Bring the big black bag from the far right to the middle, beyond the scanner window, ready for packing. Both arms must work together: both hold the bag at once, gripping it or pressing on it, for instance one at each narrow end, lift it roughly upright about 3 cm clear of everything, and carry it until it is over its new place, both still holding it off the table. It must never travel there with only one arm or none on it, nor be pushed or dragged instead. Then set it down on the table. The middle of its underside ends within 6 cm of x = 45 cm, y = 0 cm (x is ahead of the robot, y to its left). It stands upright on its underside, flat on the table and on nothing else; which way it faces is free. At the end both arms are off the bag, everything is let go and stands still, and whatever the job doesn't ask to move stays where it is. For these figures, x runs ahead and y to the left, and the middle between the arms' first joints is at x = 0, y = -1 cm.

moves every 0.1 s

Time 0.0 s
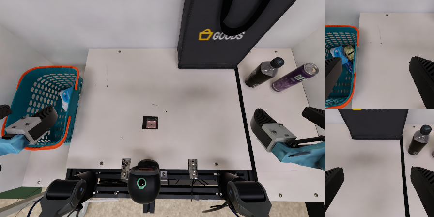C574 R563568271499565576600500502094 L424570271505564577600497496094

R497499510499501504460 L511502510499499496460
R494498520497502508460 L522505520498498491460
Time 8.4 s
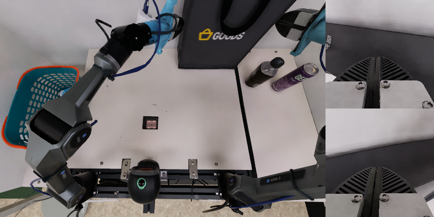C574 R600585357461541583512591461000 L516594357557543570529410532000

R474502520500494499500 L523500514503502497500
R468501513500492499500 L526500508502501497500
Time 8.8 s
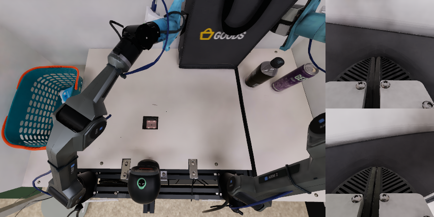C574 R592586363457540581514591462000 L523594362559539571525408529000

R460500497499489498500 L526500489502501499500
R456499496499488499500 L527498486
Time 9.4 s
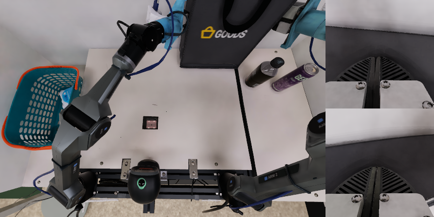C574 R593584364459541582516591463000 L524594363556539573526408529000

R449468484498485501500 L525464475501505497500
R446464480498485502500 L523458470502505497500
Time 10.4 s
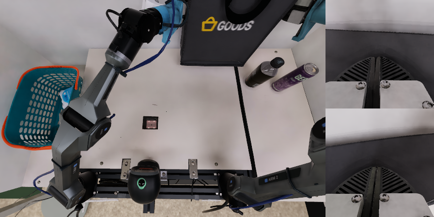C574 R590573361458540581517591463000 L521584361554540574527409531000

R456496490498487502500 L531483476502506496500
R456496490498487502500 L532485476502506496500
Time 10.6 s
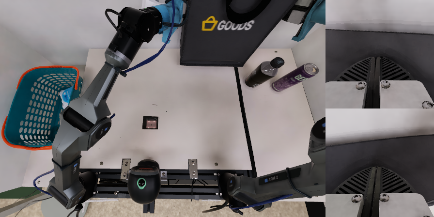C574 R590573361458540581517591463000 L521583361554540574527409530000

R456496490498487502500 L532486476502506496500
R456496490498487502500 L532486476502507495500
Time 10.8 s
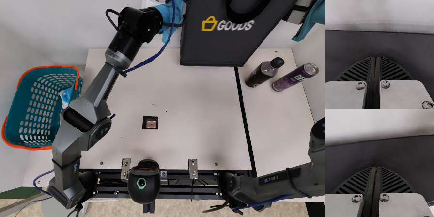C574 R590573361458540581517591463000 L521584361553541574527409531000

R456496490498487502500 L532486476502507495500
R456496490498487502500 L531485477502507496500
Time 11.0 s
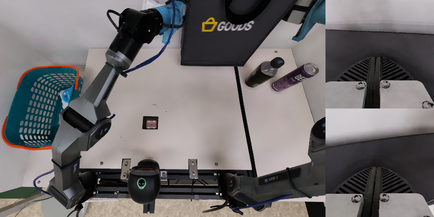C574 R590573361458540581517591463000 L522584361553541574527409531000

R456496490498487502500 L531482477502507496500
R456496490498487502500 L531482476502507495500
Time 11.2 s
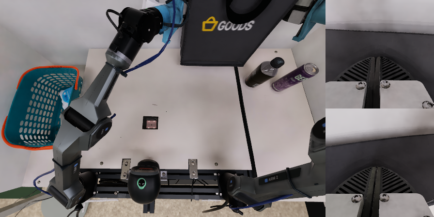C574 R591573361458540582517591463000 L522584361554541574527409531000

R455496490498487502500 L531485476502506495500
R455496490498486502500 L531486477502506496500
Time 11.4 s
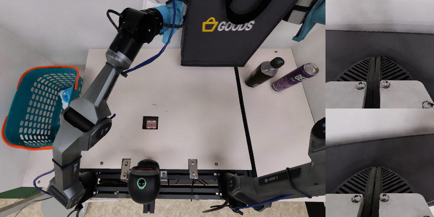C574 R591573361458540581517591463000 L522584360554541574527409531000

R455496490498487502500 L531483477503506495500
R455496490498487502500 L530482477503507495500
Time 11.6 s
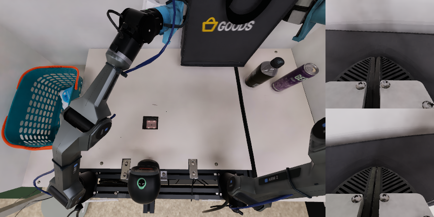C574 R591573361458540581517591463000 L522584360554541574527409531000

R455496490498487502500 L530483477502507495500
R455495490498487502500 L530482477503507496500
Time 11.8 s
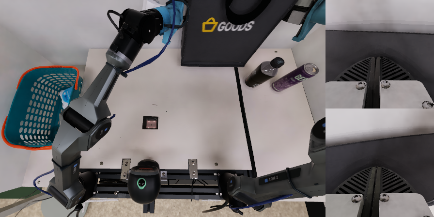C574 R591573361458540581517591463000 L522585360554541574527409531000

R455495490498487502500 L530482477503506495500
R444495485498486502500 L519483472502507496500
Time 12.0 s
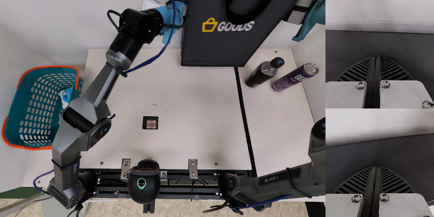C574 R591573361458540581517591463000 L522585360554541574527409531000

R433496480498486502500 L508483467502507496500
R422496476498486501500 L497482463503507496500
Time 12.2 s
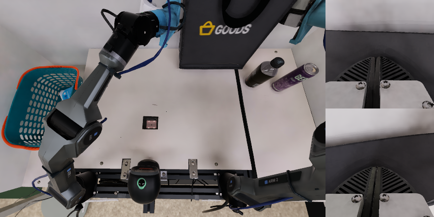C574 R587574358458542581517591462000 L518586357554543572529410532000

R429493481499487501500 L504479469504506494500
R426492480500487502500 L502478470504506494500
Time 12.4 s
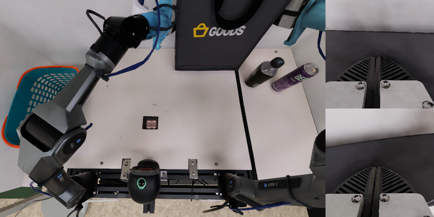C574 R583574357458542581518591462000 L514585355554543572529410532000

R427494478500487502500 L502480468503506495500
R421497475499486502500 L496482464502507496500
